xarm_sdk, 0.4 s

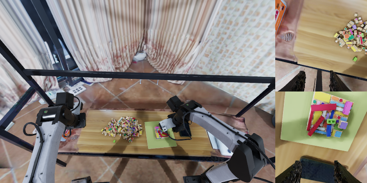R 277 -174 142, 12 6 -99, 95 29 13, 39. L 275 340 250, 36 4 -93, 12 -99 0, 31. Camera -48 63 843, 67 -5 -74, -6 -100 1
right.set_servo_cartesian([277.5, -173.9, 142.5, 172.6, -1.2, 106.9])
right.set_gripper_position(357)
left.set_servo_cartesian([274.9, 340.4, 250.2, 179.9, -21.1, 6.9])
left.set_gripper_position(279)

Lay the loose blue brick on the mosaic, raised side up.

right.set_servo_cartesian([274.4, -174.5, 142.0, 173.1, -1.0, 106.9])
right.set_gripper_position(364)
left.set_servo_cartesian([274.9, 340.2, 250.2, 180.0, -21.1, 6.9])
left.set_gripper_position(272)
